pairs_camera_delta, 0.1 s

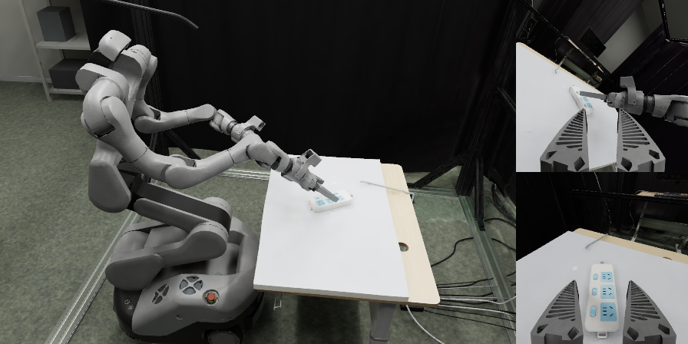R 276 72 1673, 71 39 59, 34 53 -77, 110. L 83 -57 1723, 73 51 -45, -39 -23 -89, 69. Base. Camera 1075, 0 -83 -56

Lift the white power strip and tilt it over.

R: position x=+6 y=+15 z=+10 rotation rx=-1.2 ry=-1.5 rz=+1.8 grip=-1 | L: rotation rx=+0.0 ry=-0.1 rz=+0.0 grip=-1 | base forward=+0 left=+0 turn_left=+0.0
